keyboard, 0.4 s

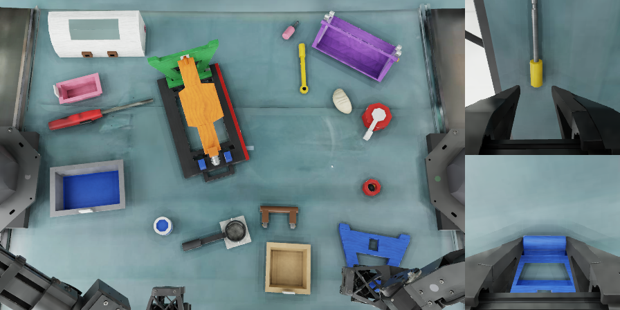R 252 766 -40, 0 100 -3, -98 0 18, 39. L -89 727 -110, 8 100 0, 0 0 100, 31. Camera 783, 0 97 26, 100 0 0

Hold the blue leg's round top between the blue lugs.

R> a7 r45 w10 i5 q3 j2 x39 L> x5
